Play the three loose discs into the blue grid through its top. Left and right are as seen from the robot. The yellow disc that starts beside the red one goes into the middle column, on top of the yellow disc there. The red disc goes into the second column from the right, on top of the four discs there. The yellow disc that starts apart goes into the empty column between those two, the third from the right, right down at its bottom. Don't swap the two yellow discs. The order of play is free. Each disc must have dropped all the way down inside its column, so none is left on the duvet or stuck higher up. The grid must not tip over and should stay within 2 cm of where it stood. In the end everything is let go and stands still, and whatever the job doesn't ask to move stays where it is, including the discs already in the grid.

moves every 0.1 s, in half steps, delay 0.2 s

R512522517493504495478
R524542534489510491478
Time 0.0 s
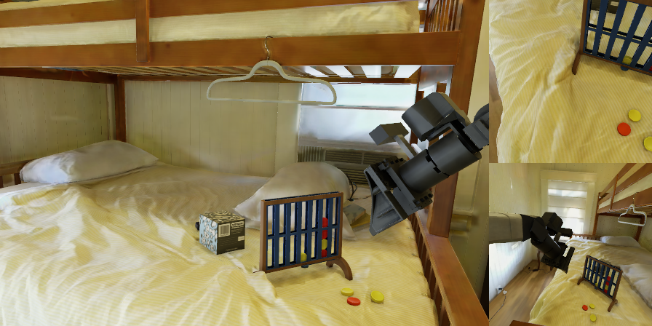C511 R564556396451569553572499569074

R536562548482512486491
R538580554478512480509
R531582547476508481500
R531578543476508483500
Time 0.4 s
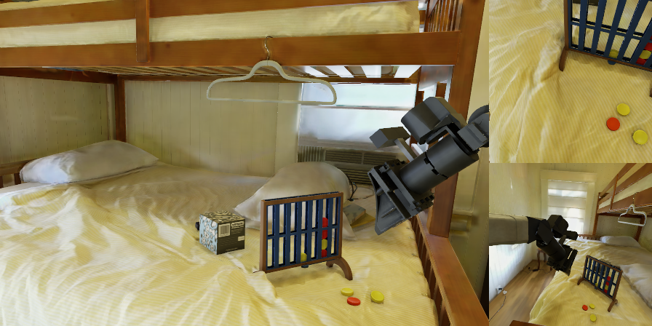C511 R568559401457572554577499564053

R533574543476508485500
R537574542476508483500
R539580542474508483500
R541582540472508481500
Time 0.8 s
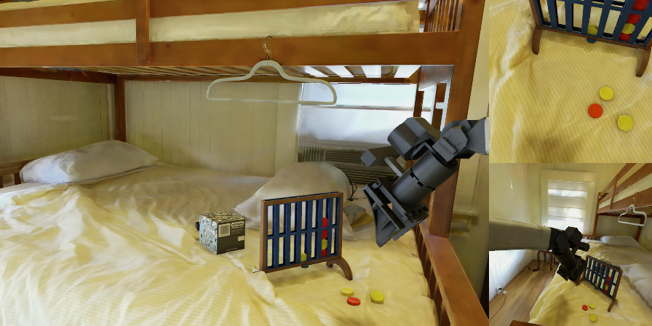C511 R574570410467580550582498557051

R540582538472508481500
R542584536470510481500
R544586531468510479500
R545588529468510479500
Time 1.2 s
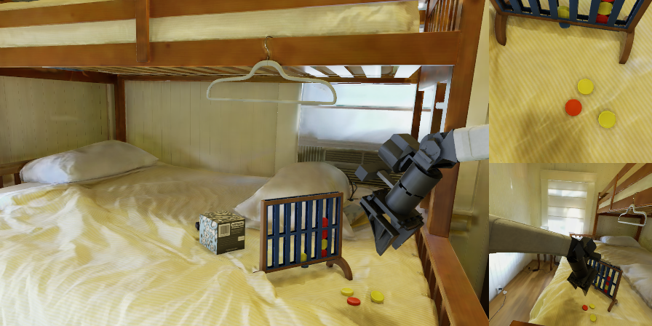C511 R580579420476586545586497552051

R545590525468512479500
R542584519470510479500
R535572510472508481500
R533564504476508481500
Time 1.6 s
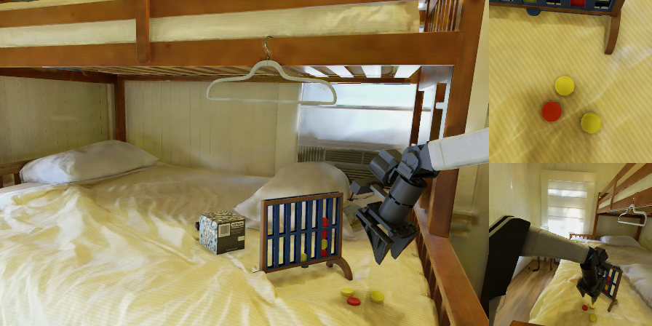C511 R584589428483591537588497546051

R530558501478508482500
R530556497478508482500
R528554495478508482500
R527552491478506484500
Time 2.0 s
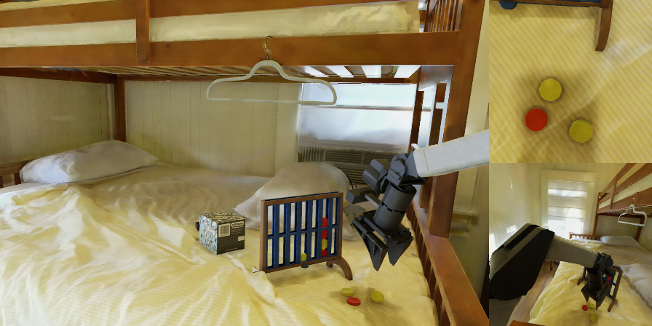C511 R585595433488594532590496544051

R525548487478506486500
R524542483480506486500
R524542483480508486500
R523544485480508486500
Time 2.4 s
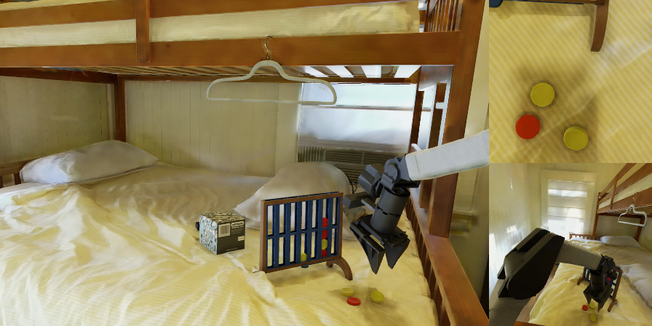C511 R586599435491595529590495543051

R522542483483508488500
R522542481483508488500
R524540479483508488500
R524538479483506488500
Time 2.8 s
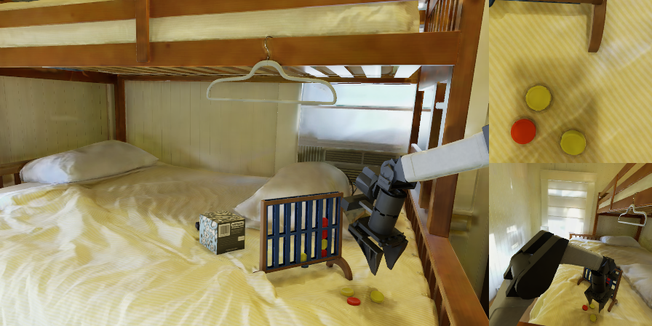C511 R586600436493596528590494543051

R522538479483506490500
R522536477483506490500
R522534477483506490500
R522534477483506490500
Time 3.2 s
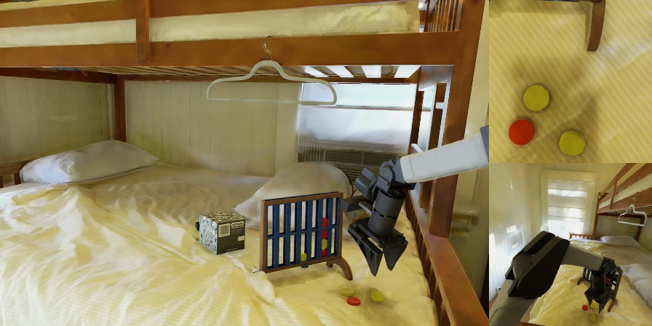C511 R586601437494596528590494542051

R522534477485506490500
R520530480485506492500
R514518484491504495500
R507508489
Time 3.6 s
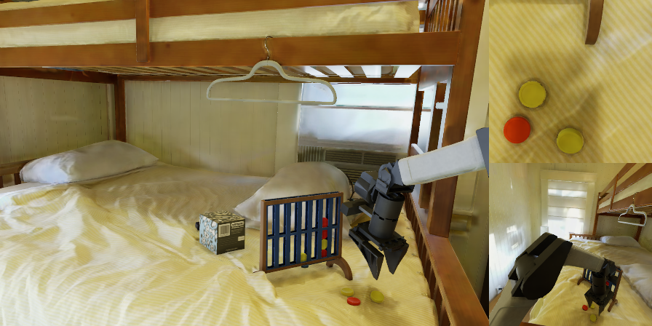C511 R588603436496597524591493541051

R502502496
hold
hold
R498502496
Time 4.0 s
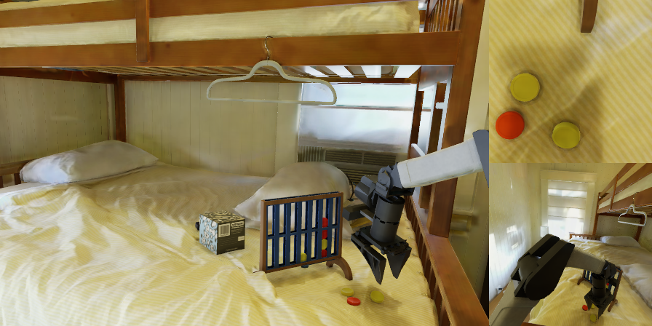C511 R589605434498598521591493540051

hold
hold
R496496502
R496496504
R496496504
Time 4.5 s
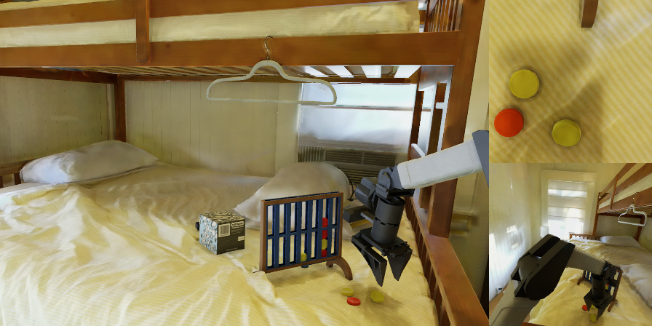C511 R590605433499598520591493540051

R496496504
R498496504
R498496504
R498496504
R496496504
R498496504
R498496504
R492508515504500498500
R487520524508498497500
R485524528508500495500
R485532532508500495500
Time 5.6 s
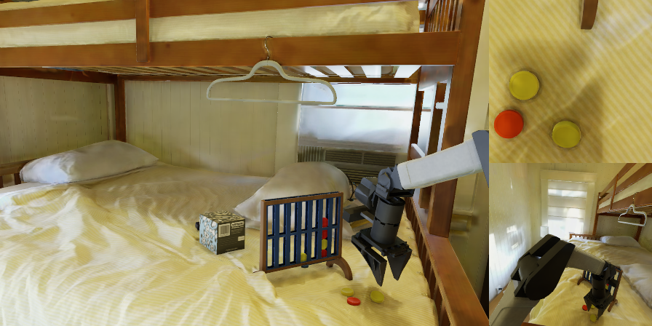C511 R589606434499598521591492540051

R483538528505500493500
R483538526503498494500
R483530526506500495500
R483524528506500497500
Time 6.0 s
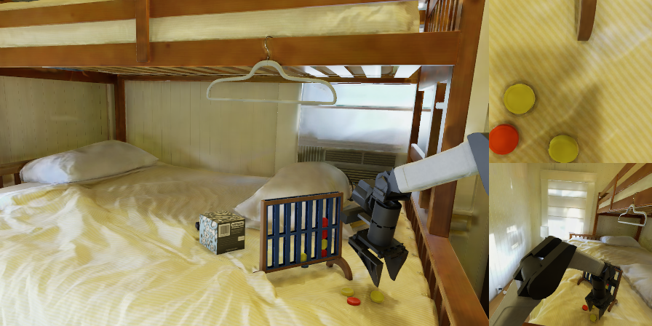C511 R589608437501597525591489539051

R485520526506500497500
R487524524
R486528520
R488526515
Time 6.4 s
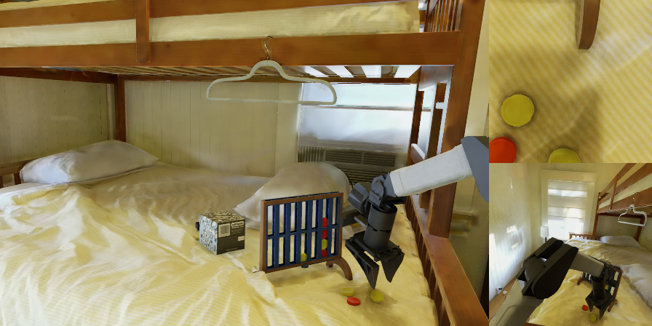C511 R588610439502596527591488539051

R489524511
R489518511
R489516509
R491518507
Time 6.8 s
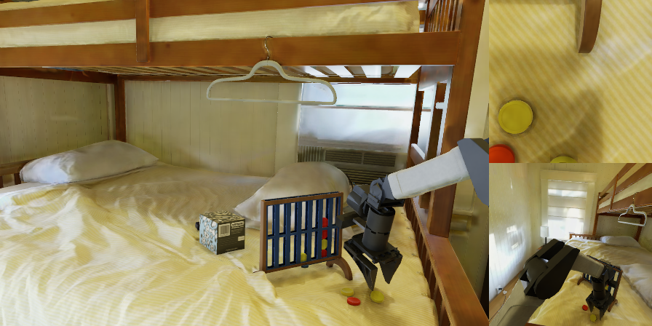C511 R587612440502596527591487539051

R491518507
R493514507
R496508504
R498500504
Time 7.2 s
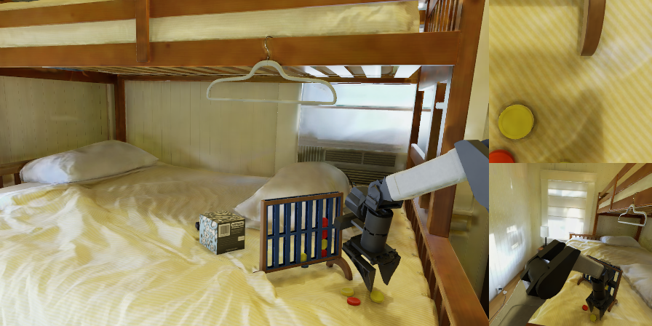C511 R587613440502596527591487539051

R500496502
hold
hold
hold
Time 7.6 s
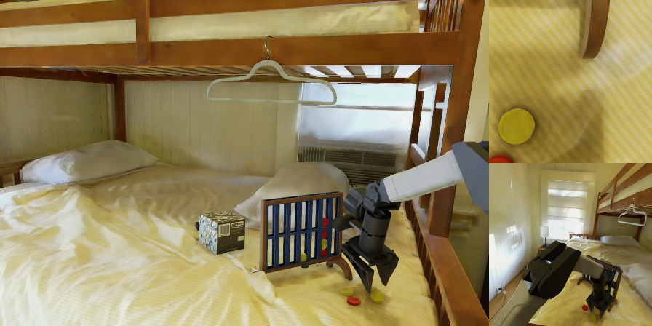C511 R586614441503596527591486539051

R502506498498500498500
R502512496
R502514496496500496500
R501520494494500497500
R503522492494500497500
R503520488494500497500
R505516487494500497500
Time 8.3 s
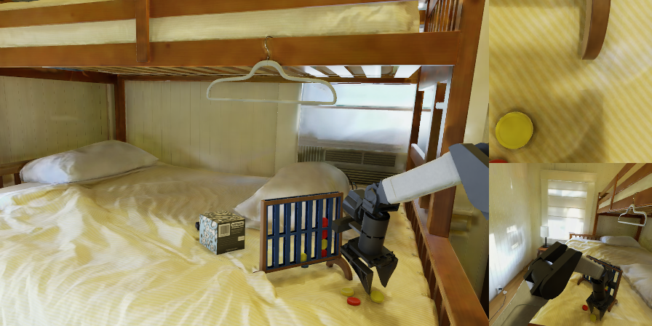C511 R586616441503596527591486539051

R505516487494500497500
R505518487494500497500
R505518487494498497500
R505516487494498497500
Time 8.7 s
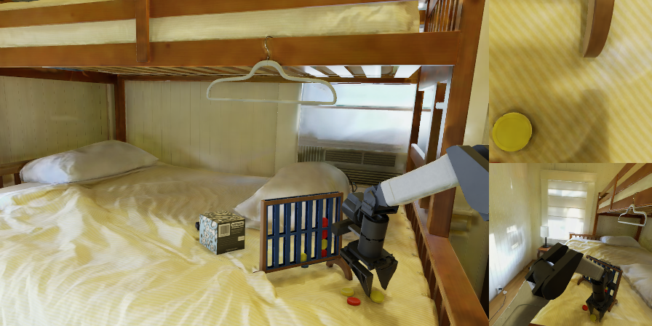C511 R586617441504597526591486539051

R503516488494498497500
R503518488494498497500
R504518485494498497500
R505516487494500497500
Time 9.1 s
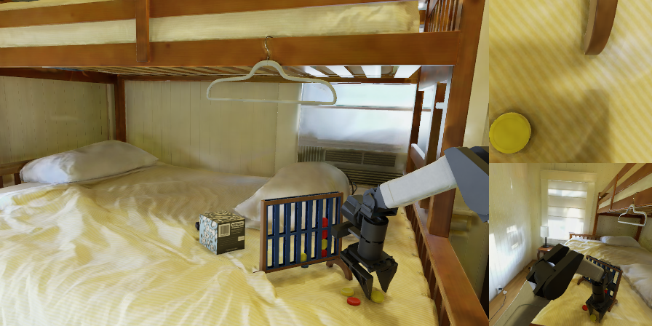C511 R587619440505597524591486540051

R500500500500500500500
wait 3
R500500500500500500471
R500500500500500500471
R506500501502500498484
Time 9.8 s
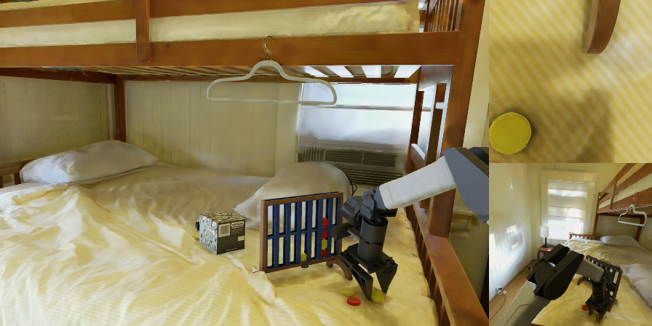C511 R586619440504597524591486540045

R515502504
R515502504
R514502500
R512502501498500498506
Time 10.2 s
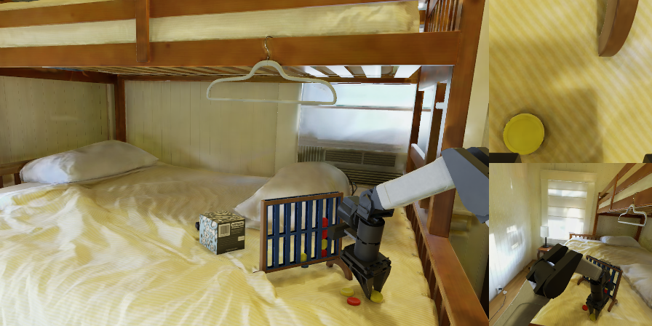C511 R584619440504597525590486541027

R512502501
R512502501
R512502501
R510502501
R510502501
R510502501
R510502501
R510502501500502498526
R510502501500500498526
R510502499500500498516
R497502494
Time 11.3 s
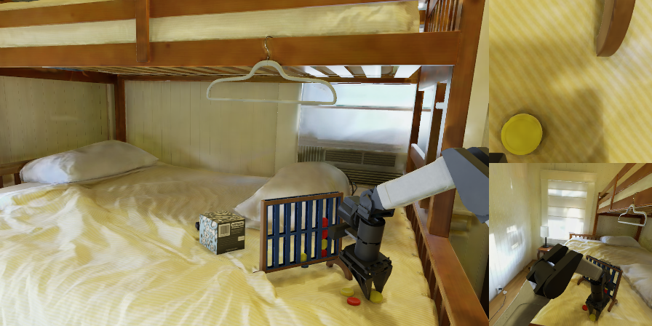C511 R585619440504597525591486540045

R491502493
R491502493
R493502493
R497482494502498502500
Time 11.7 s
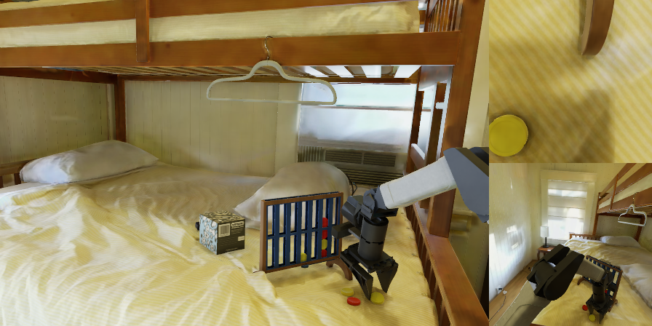C511 R587619441505597525591485539052

R497460492506498503500
R502436486511500505500
R510414479515500506500
R508414483515500508500
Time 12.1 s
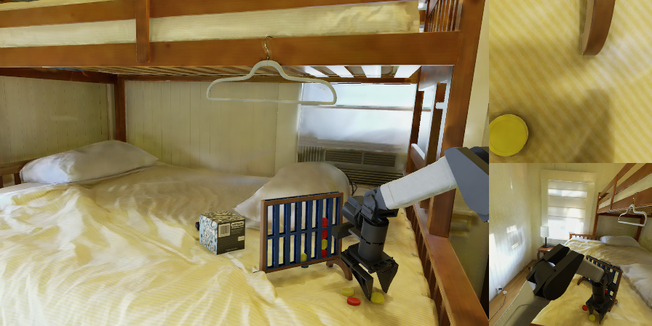C511 R587619440505597525591485539052

R503424494517500508500
R500446500517500508500
R501464494513500507500
R503468492511500507500
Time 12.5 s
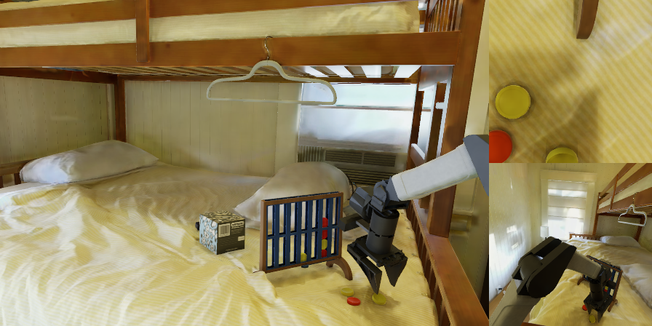C511 R589611436504596529591484539052

R498464500513500509500
R493458509513500509500
R490456515513500509500
R490460515511500509500
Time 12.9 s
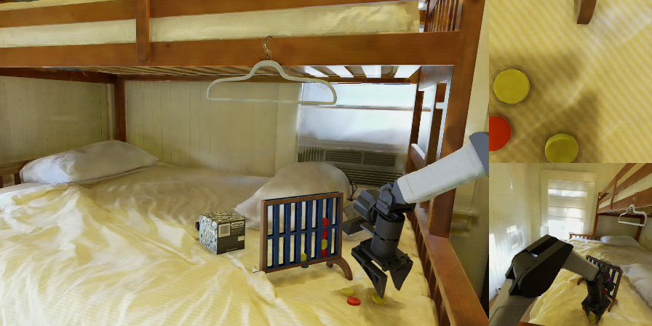C511 R591612433504596529590484539052

R491462513511500507500
R491462511511500507500
R493464511509500507500
R495478507505500506500
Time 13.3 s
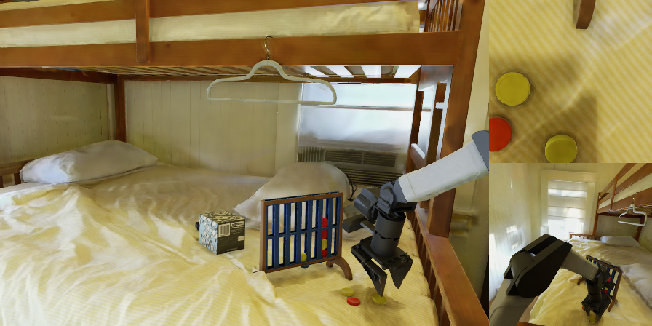C511 R590611434503595531591484539052

R496494500
R498504498
R498504498
R498504498
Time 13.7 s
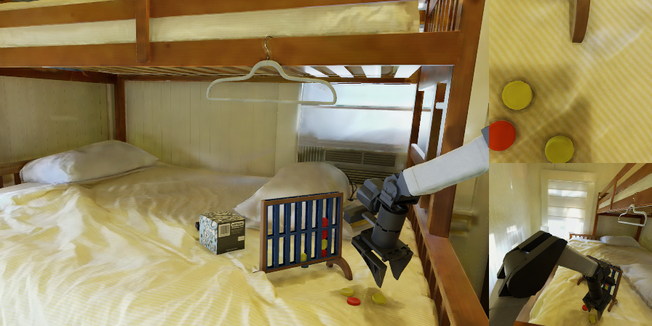C511 R590606435501594535591484539052

R498504498
R498504498
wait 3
R495514509494500503500
R489524513490500503500
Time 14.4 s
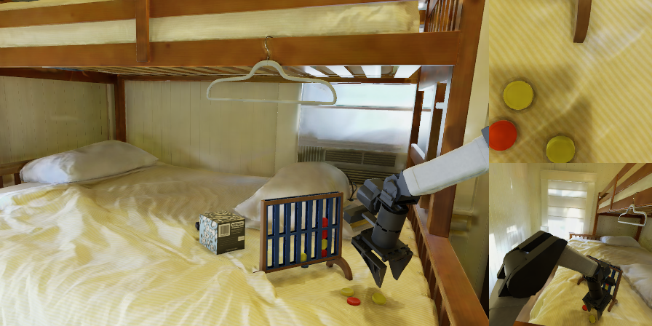C511 R590606435501594535591485539052

R489530513488500503500
R492542501484500502500
R495544491482500500500
R497540490482500500500
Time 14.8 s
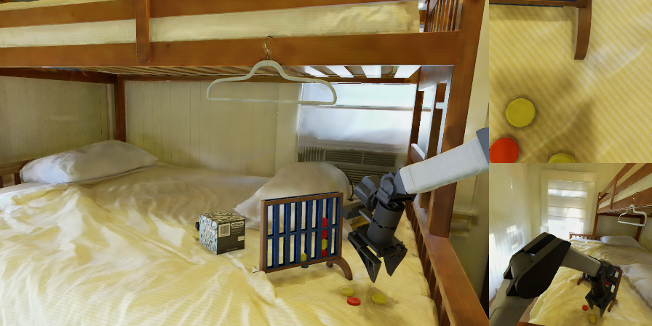C511 R588606440498593536591487539052

R497536492484500500500
R497532492486500500500
R499534490486500500500
R501534488486500500500
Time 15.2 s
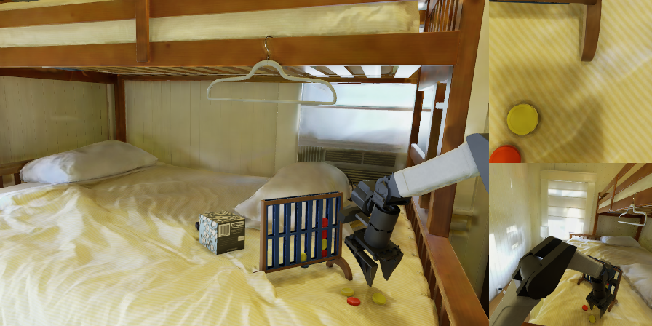C511 R586610441496595532591490540052

R502532486486500498500
R504530483488500497500
R504526483490500497500
R504524483490500497500
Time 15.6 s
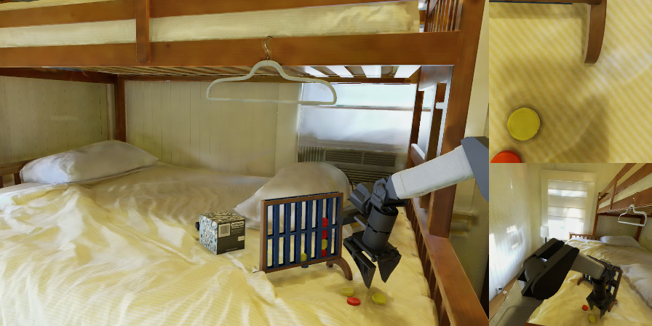C511 R586612441495595530591492540052

R504524485489500495500
R504524485489500495500
R504524485489500495500
R504520485492500497500
R505512489494500497500
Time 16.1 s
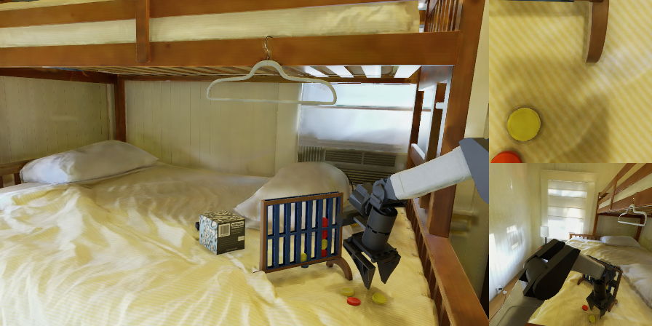C511 R586613441495596528591493540052

R502502496
hold
hold
hold
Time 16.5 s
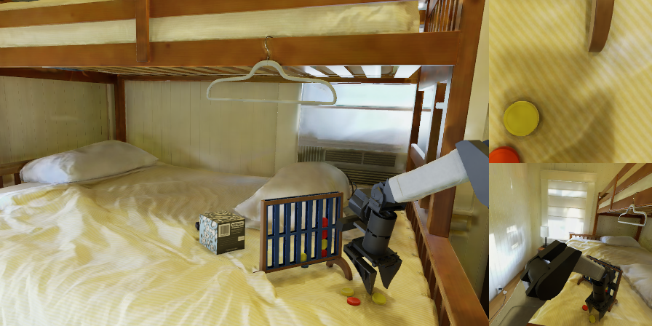C511 R586615439496597525591493540052

hold
R500506500
R500512498
R500514498498500500500
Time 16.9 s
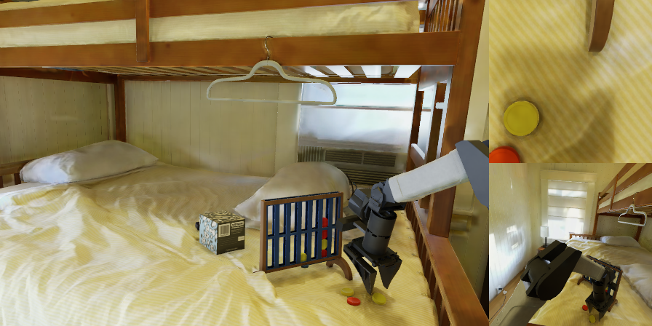C511 R586615439497597524591493540052

R502520496
R501524494496500498500
R500520496
R500518496
R500514498
R500512498500500500500
